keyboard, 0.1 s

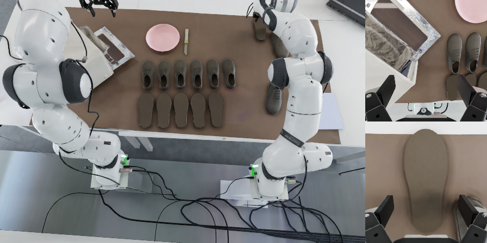R 469 1009 978, 3 98 21, 100 -2 -7, 88. L -343 753 758, 3 100 -8, 100 -3 -7, 88. Camera 1085, 0 94 33, 100 0 0

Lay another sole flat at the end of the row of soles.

-
